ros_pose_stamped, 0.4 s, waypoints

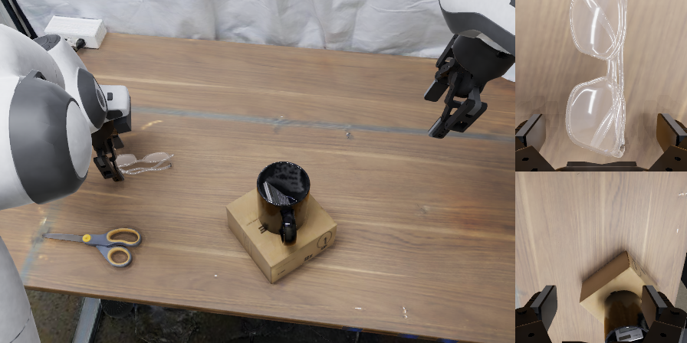R 523 -186 345, 0 20 -98, -100 0 0, 64. L 595 392 30, 2 -15 -99, -96 -28 3, 85. Camera 23 24 878, 56 6 -82, 11 -99 0
right_pose: {position: {x: 0.5227, y: -0.1856, z: 0.3448}, orientation: {x: -0.704, y: 0.703, z: 0.071, w: 0.073}}
right_gripper: {position: 0.0641}
left_pose: {position: {x: 0.5951, y: 0.3915, z: 0.0296}, orientation: {x: 0.798, y: -0.597, z: 0.053, w: 0.058}}
left_gripper: {position: 0.0847}

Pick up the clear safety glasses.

right_pose: {position: {x: 0.5229, y: -0.1855, z: 0.3448}, orientation: {x: -0.704, y: 0.703, z: 0.072, w: 0.073}}
right_gripper: {position: 0.0644}
left_pose: {position: {x: 0.6003, y: 0.3920, z: 0.0240}, orientation: {x: 0.791, y: -0.606, z: 0.066, w: 0.052}}
left_gripper: {position: 0.0848}
